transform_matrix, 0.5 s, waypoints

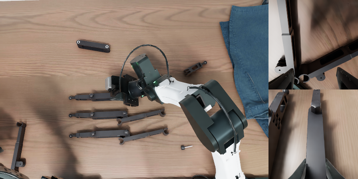R 323 108 26, -2 81 -59, 100 2 0, 19. L 112 475 80, 5 -7 -100, 84 -53 8, 52. Camera 30 19 907, 34 1 -94, -2 -100 -2
right matrix: -0.012 1.000 -0.020 0.323 0.593 0.023 0.805 0.108 0.805 -0.002 -0.593 0.026; gripper: 0.019
left matrix: 0.533 0.845 0.046 0.112 0.845 -0.530 -0.070 0.475 -0.035 0.076 -0.996 0.080; gripper: 0.052

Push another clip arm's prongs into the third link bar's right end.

right matrix: -0.012 1.000 -0.020 0.323 0.594 0.023 0.804 0.108 0.805 -0.002 -0.594 0.026; gripper: 0.011
left matrix: 0.576 0.818 0.001 0.097 0.817 -0.576 -0.020 0.501 -0.016 0.013 -1.000 0.075; gripper: 0.053
